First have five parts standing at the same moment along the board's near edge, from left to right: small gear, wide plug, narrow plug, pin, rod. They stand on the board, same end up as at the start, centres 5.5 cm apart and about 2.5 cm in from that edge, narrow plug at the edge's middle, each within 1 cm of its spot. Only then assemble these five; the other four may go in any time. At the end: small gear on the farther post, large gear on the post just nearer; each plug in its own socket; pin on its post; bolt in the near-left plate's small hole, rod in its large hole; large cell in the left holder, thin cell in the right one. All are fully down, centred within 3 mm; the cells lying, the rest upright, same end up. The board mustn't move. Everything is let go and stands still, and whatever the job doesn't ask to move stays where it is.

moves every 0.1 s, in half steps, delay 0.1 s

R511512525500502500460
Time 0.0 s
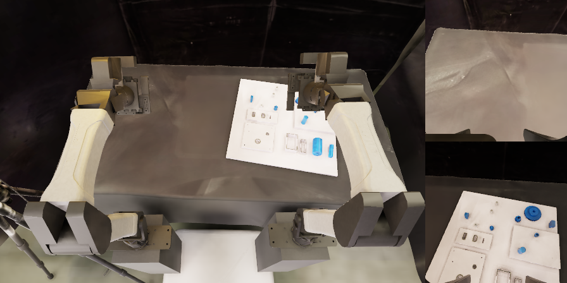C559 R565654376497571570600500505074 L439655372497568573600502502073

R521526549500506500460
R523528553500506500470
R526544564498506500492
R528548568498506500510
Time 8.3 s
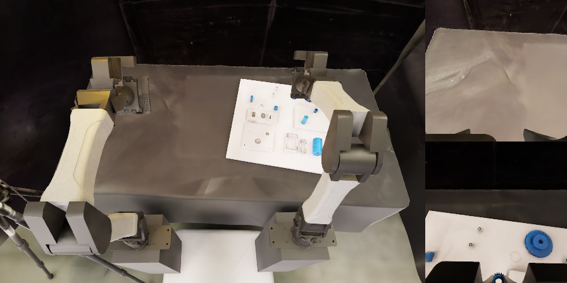C559 R571680408501570572600501498012 L439655372497568573600502502073

R443494413
R443492415498500500490
R445494415498500500490
R447502415498500500490
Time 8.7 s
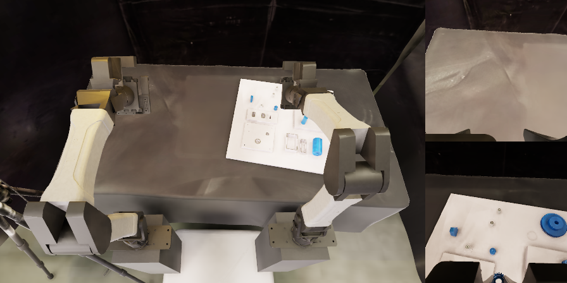C559 R559680395497571571600501503012 L439655372497568573600502502073

R447508413498500500490
R449512413496500500490
R451514415498502500490
R452514419498502498490
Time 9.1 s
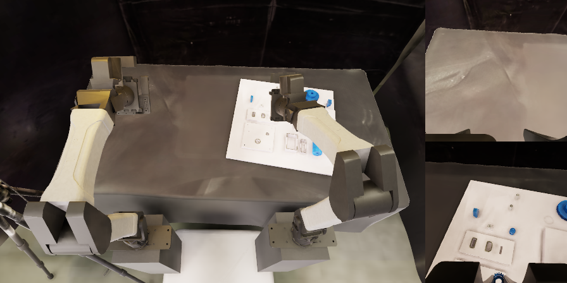C559 R550681385494571570600502507012 L439655372497568573600502502073

R453518417498502498490
R454524419498502498490
R458530420498504500490
R460534422498504500490
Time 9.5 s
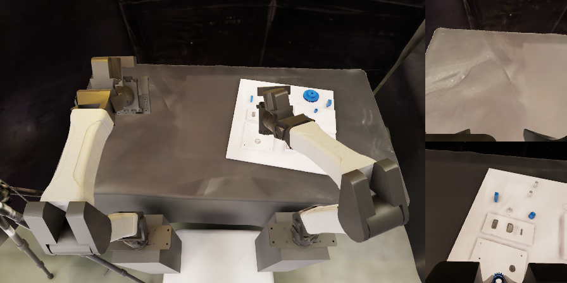C559 R540683373490571570599501512012 L439655372497568573600502502073

R466538430
R471538442502508500490
R479532455504510500490
R484524469506510502490
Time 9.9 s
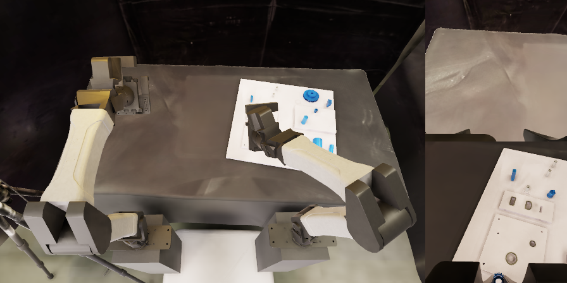C559 R533690362490574567599501515012 L439655372497568573600502502073

R487514479508510502490
R495506488508508502490
R498510492508508502490
R504514496506506502490
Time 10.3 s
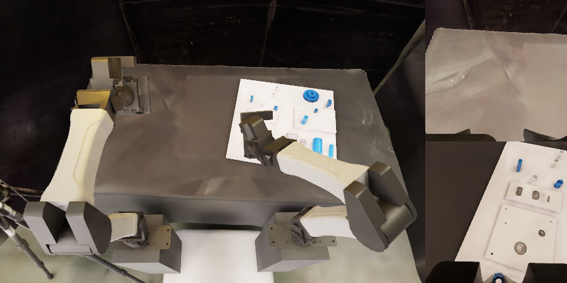C559 R530693359490573567599501514012 L439655372497568573600502502073

R504518496506506500490
R504520498504504500490
R504518498
R504520496
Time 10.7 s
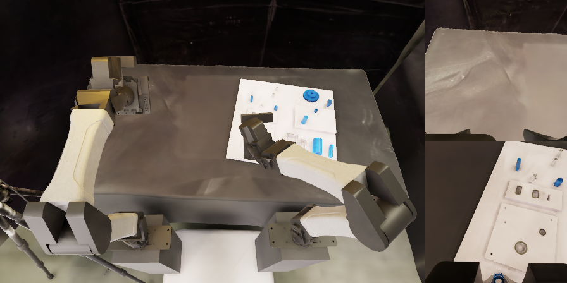C559 R530695359490572568599501513012 L439655372497568573600502502073

R504522496
R504520496
R504516494
R506510494
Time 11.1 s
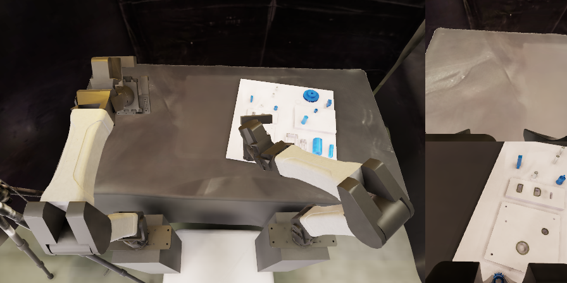C559 R530697359490572568599501513012 L439655372497568573600502502073

R506508494
R506508494
R506508492
R506506494
